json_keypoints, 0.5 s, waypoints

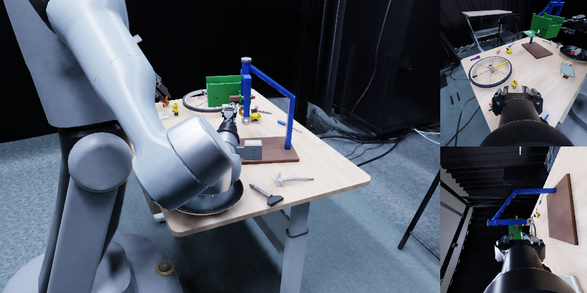R 387 17 183, 48 88 4, 1 4 -100, 26. L 296 437 70, 55 -45 -70, -63 -78 0, 47. Camera -24 -905 628, 33 81 -49, 93 -38 -1
{"right": {"points": [328.8, -88.5, 178.4, 386.3, 15.7, 205.6, 386.9, 17.3, 160.1]}, "left": {"points": [230.0, 491.4, 154.5, 275.2, 411.5, 70.3, 317.3, 463.3, 70.2]}}

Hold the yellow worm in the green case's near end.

{"right": {"points": [328.7, -88.5, 178.4, 386.4, 15.7, 205.6, 387.0, 17.3, 160.1]}, "left": {"points": [230.0, 492.9, 152.3, 275.7, 413.6, 68.0, 317.3, 465.4, 68.0]}}
